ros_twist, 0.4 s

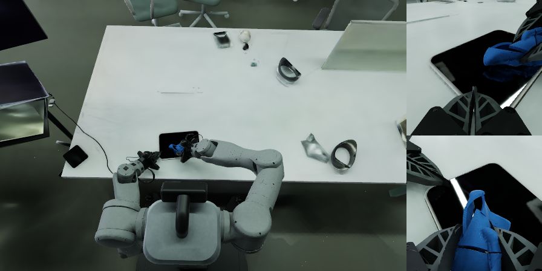R 452 87 26, 31 64 -71, 91 -42 1, 36. L 441 189 14, 71 -51 -48, -59 -81 -1, 0. Camera -97 -49 1252, 47 0 -88, 3 -100 1

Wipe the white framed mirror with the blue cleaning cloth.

right_twist: {linear: {x: 0.018, y: 0.118, z: 0.000}, angular: {x: 0.00, y: 0.00, z: 0.01}}
right_gripper: {position: 0.020}
left_twist: {linear: {x: 0.000, y: 0.000, z: 0.000}, angular: {x: 0.00, y: 0.00, z: 0.00}}
left_gripper: {position: 0.000}
